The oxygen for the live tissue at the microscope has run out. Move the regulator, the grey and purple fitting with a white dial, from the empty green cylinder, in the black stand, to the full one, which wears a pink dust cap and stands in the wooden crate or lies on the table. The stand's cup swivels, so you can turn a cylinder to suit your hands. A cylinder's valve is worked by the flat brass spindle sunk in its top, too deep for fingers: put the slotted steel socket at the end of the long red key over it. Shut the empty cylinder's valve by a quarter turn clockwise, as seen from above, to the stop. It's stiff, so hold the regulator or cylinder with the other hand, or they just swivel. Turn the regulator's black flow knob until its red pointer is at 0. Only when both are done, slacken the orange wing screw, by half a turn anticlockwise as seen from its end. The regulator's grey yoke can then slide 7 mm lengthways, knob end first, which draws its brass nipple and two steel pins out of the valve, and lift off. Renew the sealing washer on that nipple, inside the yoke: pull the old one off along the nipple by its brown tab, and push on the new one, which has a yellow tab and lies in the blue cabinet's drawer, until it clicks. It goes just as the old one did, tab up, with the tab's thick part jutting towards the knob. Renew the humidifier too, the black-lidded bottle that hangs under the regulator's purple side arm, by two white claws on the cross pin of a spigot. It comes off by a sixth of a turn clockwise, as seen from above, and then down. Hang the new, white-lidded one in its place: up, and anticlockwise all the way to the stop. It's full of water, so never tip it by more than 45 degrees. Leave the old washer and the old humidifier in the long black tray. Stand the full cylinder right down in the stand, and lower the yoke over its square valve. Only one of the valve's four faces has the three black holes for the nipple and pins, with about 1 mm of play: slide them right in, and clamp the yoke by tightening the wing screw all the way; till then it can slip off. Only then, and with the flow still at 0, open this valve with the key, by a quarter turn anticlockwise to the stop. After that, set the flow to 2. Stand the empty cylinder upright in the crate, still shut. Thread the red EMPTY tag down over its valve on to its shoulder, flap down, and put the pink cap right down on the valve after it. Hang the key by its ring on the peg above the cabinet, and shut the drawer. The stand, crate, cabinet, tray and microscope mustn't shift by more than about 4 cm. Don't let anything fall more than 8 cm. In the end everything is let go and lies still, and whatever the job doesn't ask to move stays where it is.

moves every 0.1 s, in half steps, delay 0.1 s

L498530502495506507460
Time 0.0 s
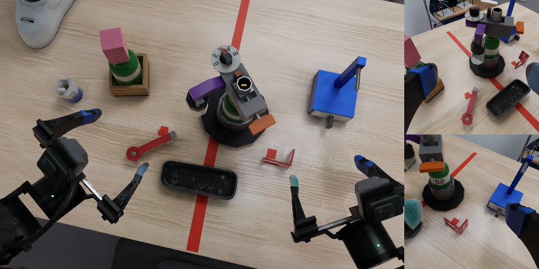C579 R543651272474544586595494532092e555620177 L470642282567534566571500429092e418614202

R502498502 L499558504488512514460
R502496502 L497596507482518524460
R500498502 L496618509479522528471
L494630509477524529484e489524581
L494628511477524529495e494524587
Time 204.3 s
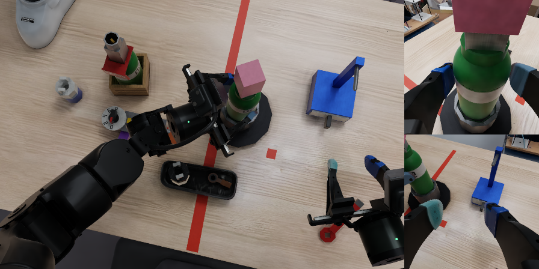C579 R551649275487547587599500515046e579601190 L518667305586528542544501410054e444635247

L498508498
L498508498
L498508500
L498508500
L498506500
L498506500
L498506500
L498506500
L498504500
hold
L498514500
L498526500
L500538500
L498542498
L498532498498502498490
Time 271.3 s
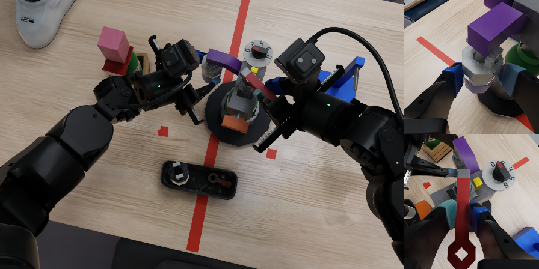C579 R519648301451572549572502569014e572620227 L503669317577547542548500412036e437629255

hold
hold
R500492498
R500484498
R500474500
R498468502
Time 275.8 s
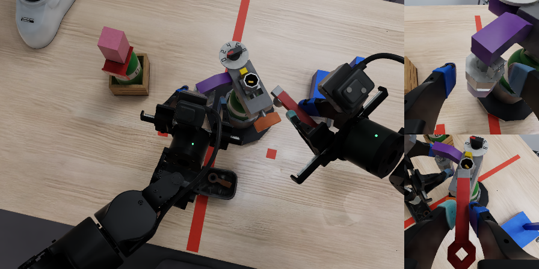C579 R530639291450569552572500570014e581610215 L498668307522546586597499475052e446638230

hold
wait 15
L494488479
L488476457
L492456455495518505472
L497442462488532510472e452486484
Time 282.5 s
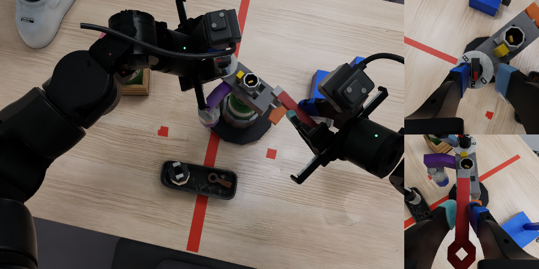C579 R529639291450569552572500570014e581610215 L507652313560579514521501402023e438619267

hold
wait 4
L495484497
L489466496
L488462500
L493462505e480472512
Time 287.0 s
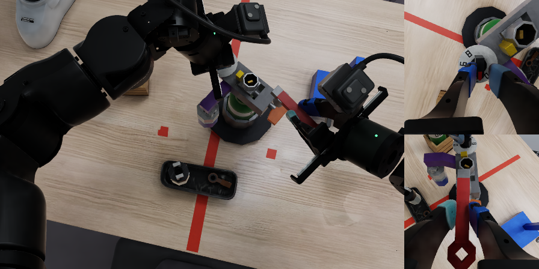C579 R529639291450569552572500570014e581610215 L506653314530595505518499402009e447609276

L502500500500516500492
L502500500500512500492
L502500500500506500516
L502500498500502500516e497488505
L502500498500502500512e497490505
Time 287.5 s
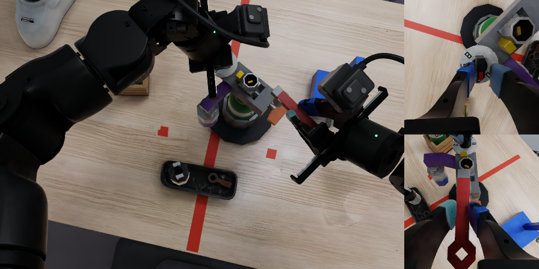C579 R529639291450569552572500570014e581610215 L506653314530595502509499400017e448608277

hold
L496500503
hold
hold
L496484499
L494466499
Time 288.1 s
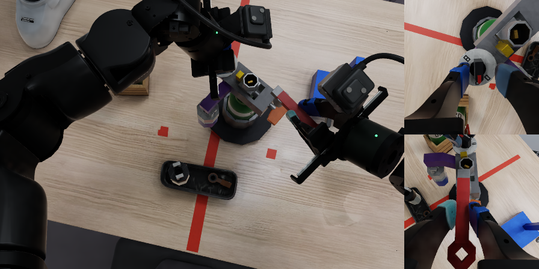C579 R529639291450569552572500570014e581610215 L507653314531595502508499400023e447607278

L494460501
L498464502
L498480502
L500490502
hold
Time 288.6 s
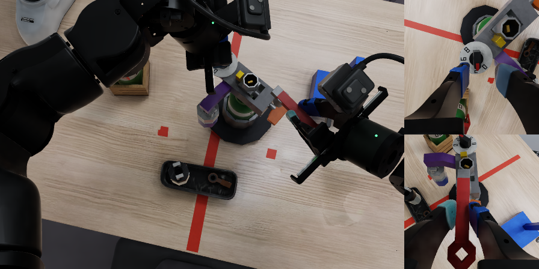C579 R529639291450569552572500570014e581610215 L505646314530595502508499400023e444605278

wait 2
R480498493492502512490 L490494479499496486509
R463498486484504525490 L480492457499494472509
R441496478475508539490 L463494430496494456505
R426496473466510549490 L459490410496494444500
R415496469465508553490 L455490409497490442500
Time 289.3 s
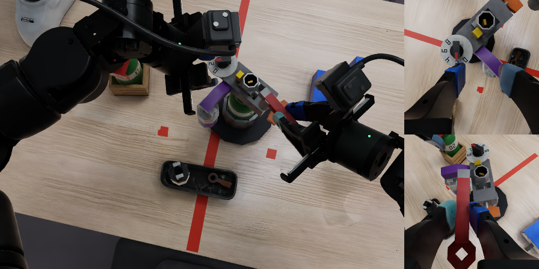C579 R522638289439564547573523564014e580612215 L500644305553585503512496401032e431607270

R415498469465508553490 L459490410497492442500
R424496471468508549490 L468488427495492442500
R432496474473506544490 L475490442493492442500e449476434
R449496479481504532490e465546484 L485490460493492442500e471484454
R463498485486502523490e464544482 L487496472494492444500
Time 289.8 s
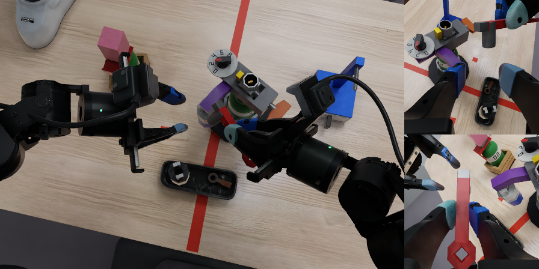C579 R506637283419546537559565548014e575619215 L492639288589545509516487402032e410607248

R478498492492502514490 L490498481493492450500
R489502494495500505490 L492498487492492459500
L498496490496494468500
Re482518489 L499500492496496478500
Re482518489 L502500498498498488500e501500508
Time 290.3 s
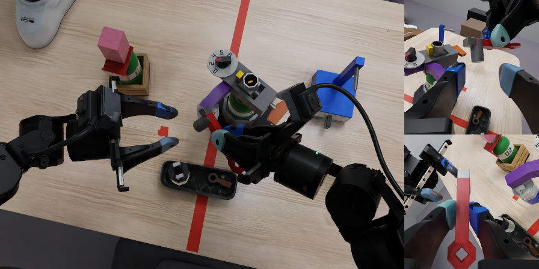C579 R502637281417542536555571544014e571624213 L490637284599510513515479404032e410609243

R496498499 Le500494510
hold
hold
hold
L517506505497494496500
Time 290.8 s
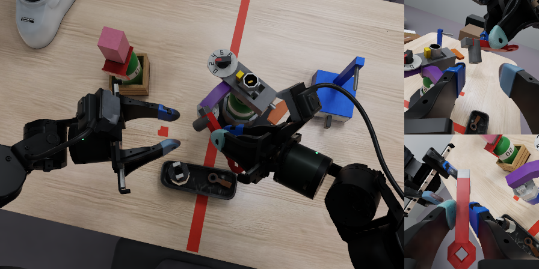C579 R502637281416541536554572543014e569626212 L491637284599507513514478404032e410610244

L538512509495490495500
L545510504495496497500
L539504503
L521500504500500500469
L510500498500500498469
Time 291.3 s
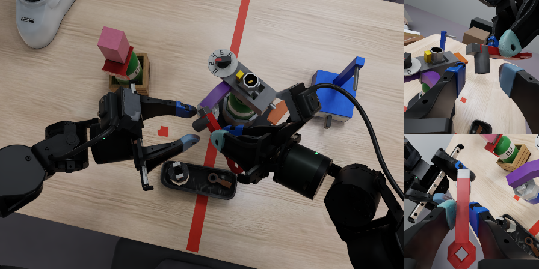C579 R502637281416541536554572543014e569626212 L497639286598506518519476405032e413614245

L502502500500500500482
L500502502500498500484e499496506
L500502502500498500484
L502500502500500500484
hold
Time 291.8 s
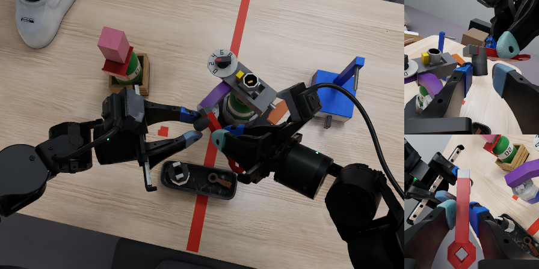C579 R502637281417542536555571543014e568626212 L498639285598505517518475405017e414614246

hold
hold
hold
hold
hold
R500500498500500500527
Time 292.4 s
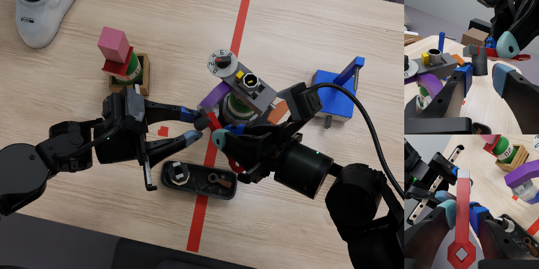C579 R502637281417542536555571543014e569626212 L498639285598505517518475405017e414614246

R500500500500500500527
R500500500500500500521
R502504502 L501498496
R502504502 L501498496
R502502502
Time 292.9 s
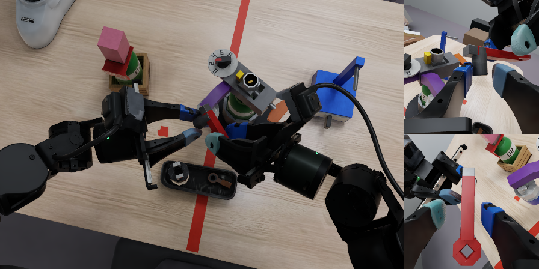C579 R502636281416541536554572544039e569626212 L498639286598505518519475405017e414614246

hold
R519494494
R536484487
R542482484
R538488483e492504465
R520496488
R503498495
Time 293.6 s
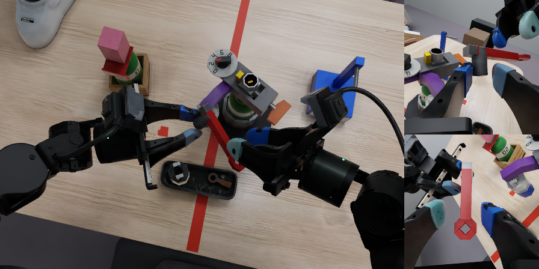C579 R509633279417542537555571544039e570624207 L498639286598505518519475405017e414614246

R497500494
R497498496
hold
hold
hold
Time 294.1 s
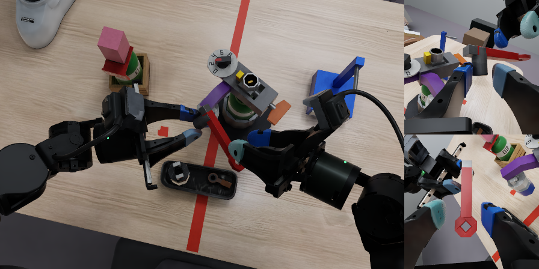C579 R509633278416541536554572543039e569625205 L498639286598505518519475405017e414614246

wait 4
R517492493504508501500 L488500502493492493490
R532482484509514504500 L477502506483486487490
R523488480518530509506 L461502509472476481490
R505500481525546514506 L450502513465468476490
R489506474526548520500 L459504512465466474490
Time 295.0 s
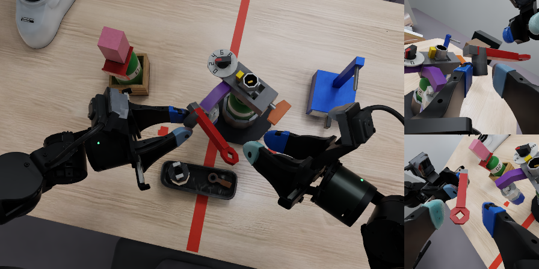C579 R514629277423532555559568544043e566624196 L493639287596498529526458413017e413614244

R487504474525548524500 L475500507464466472490
R492500479525550524500 L496498501464468470490
R492500481527550524500 L513498495464468470490
R487500496522542522500e392508465 L523496494469474473490
R482506513516536519500 L523496494475478476490
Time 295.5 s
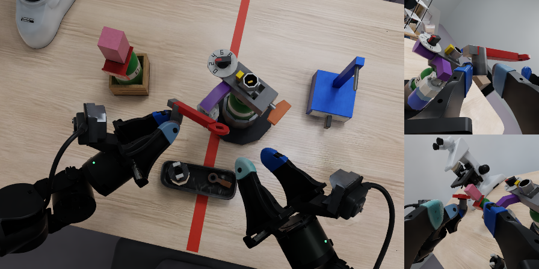C579 R513628273450502586567565537045e545626179 L490640288581491557534427441017e413616238

R481500530508522513500 L517498495483482483490
R480500536501508506500 L513500495488488488490
R491496526e500520524 L506498499493494495490
R496496511e511510514 L502496500
R496500503
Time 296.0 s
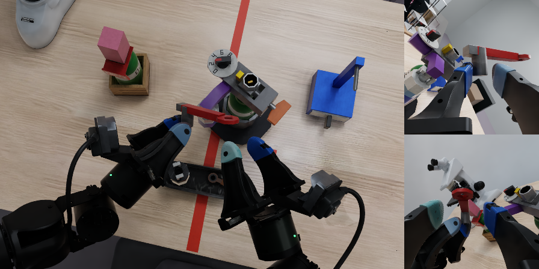C579 R509628278462495592566568531045e533629180 L493640287574490567531417454017e416621235

hold
hold
hold
hold
hold
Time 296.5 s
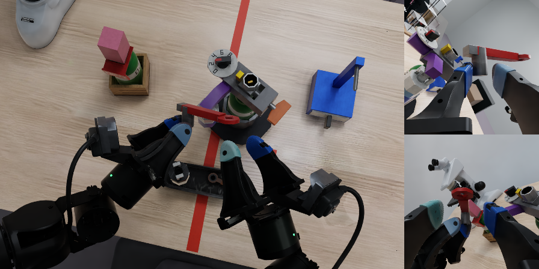C579 R509628278462495592566568531045e534630181 L493640287573490567531417454017e416621235

hold
R491496520504498499500
R483492538506498497500
R481490542
R485490537
R492494522502500502460e509514525
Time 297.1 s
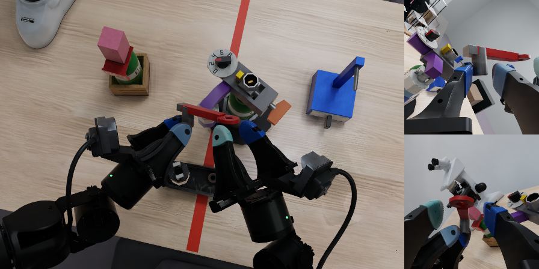C579 R506628284460494592567566533045e533633186 L493640287573490567531417454017e416621235

R496496509502500502460e513506514
R498498500502500500469
R500498500500500500473
R500498500500500500473
R500498500500500498473
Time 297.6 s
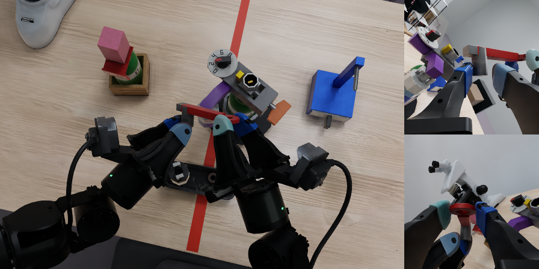C579 R505627286461493592566567534028e534635189 L493640287573491567532417454017e416621235

hold
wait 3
L500500500500500500524
L500500500500500500524
L500502500500500500519
hold
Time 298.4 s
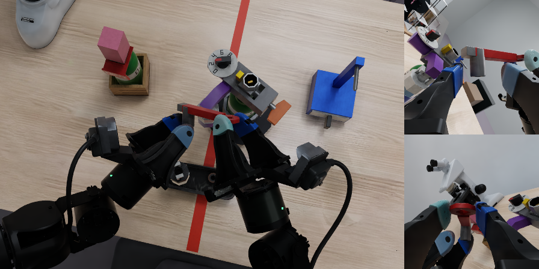C579 R505627286461494592567566533028e534635189 L493640287573491567532417454038e416621235

hold
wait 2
L485502486
L468504471
L466506470
L473506473
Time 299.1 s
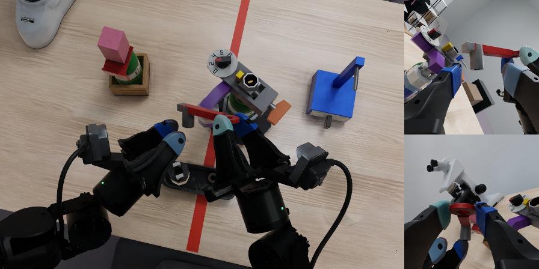C579 R505627286461494592567566533028e534635189 L489640284573490568531417454040e414619234

L485502484
L495502493
hold
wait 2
R529500503495504495490 L494500501508498513500
R556498504490506488490 L489502504515496526500
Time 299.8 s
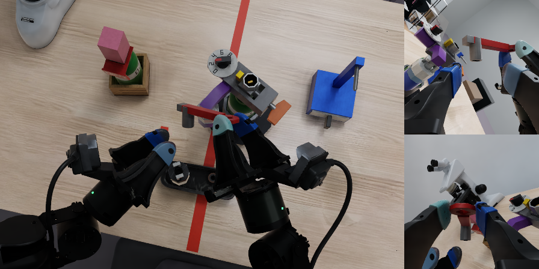C579 R506627286460494592567566533028e535635189 L487641282573491567533418453040e411616233

R597494507483514477490 L483502509522494541500
R617492507480514467490 L480500512527492550500
R627494505477516464490 L472500515528492554500
R627496507477516464490 L468500516528492554500
R622518512474518460490 L451500523529492556500
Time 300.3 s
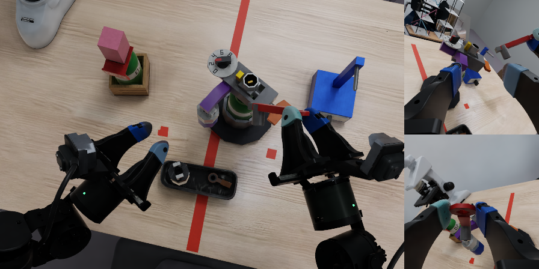C579 R531626288472517594582555515028e546632188 L481641284570504571563449441040e408610234

R617540519472520456490 L436500530528492554500
R595574527470520457490 L429500535526492550500
R575598533472520456490 L431502535522494543500
R549612534471518463490 L448502526516496532500
R539614534473518466490 L461502519512496522500
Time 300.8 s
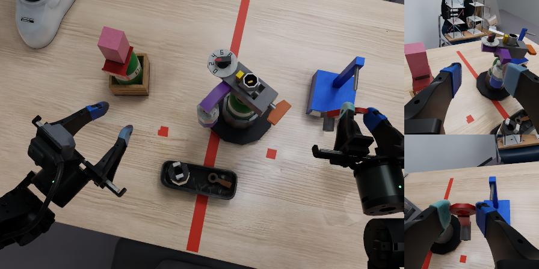C579 R553642292498546589597522490028e556631193 L467641291562516577578492438040e404599236

R531596535479516473490 L482500511506498511500
R525578538484514479490 L491500508
R518540541494508487490 L497498505
R512514541 L496498503
R509498527 L496498503
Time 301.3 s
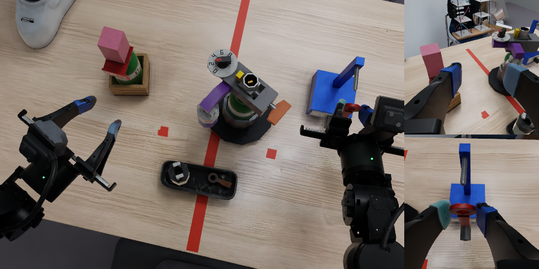C579 R559662300516559579598501480028e555634203 L464641292560517578579499439040e403596236

R506498513
R503500504
hold
hold
R500500510502500502490
R499498518504498501490
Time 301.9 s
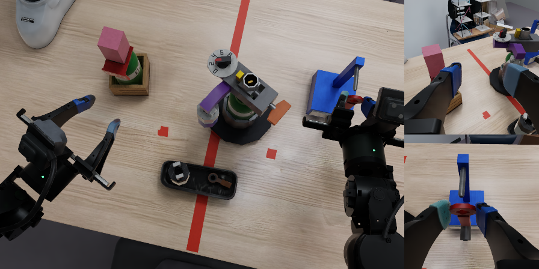C579 R560661302517558580598501479028e555635206 L463641292560517578579500439040e403596237

R499496514
R499496506
hold
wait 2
R501500506
R504500511
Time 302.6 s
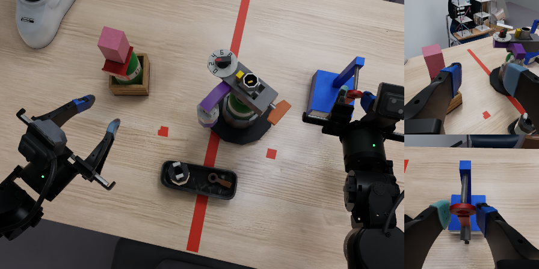C579 R560661304516556581598501480028e555635207 L463641292560517578579500439040e403596237

R505502515
R503502514
R503502514
R505502513
R505504513
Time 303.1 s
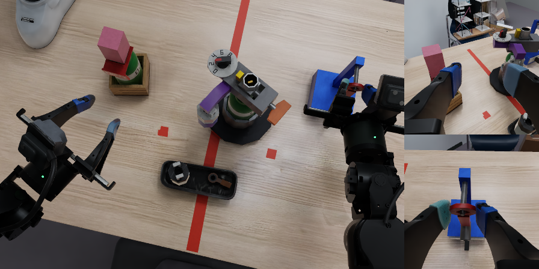C579 R560661308516556581598501480028e555636211 L463641292560517578579500439040e403596237

R502504512
R502502512
R503502514
R501502508
hold
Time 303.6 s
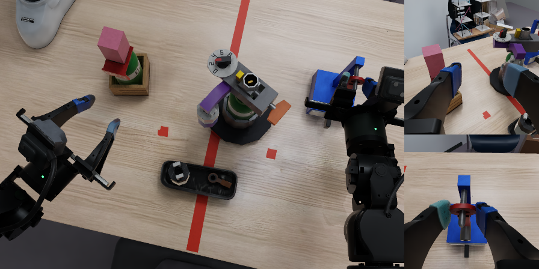C579 R561662310516556581598502480028e554636213 L463641292560517578579500439040e403596237

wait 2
R500502500
R500504500
R500504500500500500523
R500504500500502500523
R500504500498500500519
